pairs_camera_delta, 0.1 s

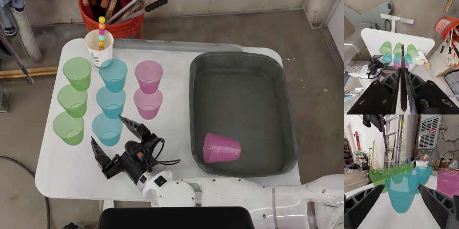R -155 35 894, -65 -60 46, 76 -56 33, 78. L -339 -133 767, 59 30 75, -15 -87 47, 12. Camera 858, 3 -50 -87

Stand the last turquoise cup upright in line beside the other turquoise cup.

R: position x=+1 y=+1 z=+1 rotation rx=+0.0 ry=+0.1 rz=-0.2 grip=+1 | L: position x=+0 y=+0 z=+0 rotation rx=-0.1 ry=+0.0 rz=+0.0 grip=-12
